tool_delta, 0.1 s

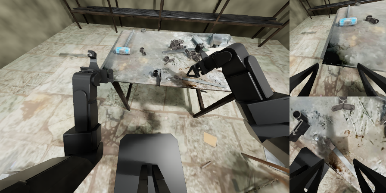R 277 343 358, -25 89 39, 84 0 55, 76. L -245 332 348, -9 56 83, 99 15 1, 99. Base. Camera 420, -1 87 49, 100 1 0

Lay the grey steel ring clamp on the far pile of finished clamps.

R500500500500500500499 L500500500500500500499 B510500504
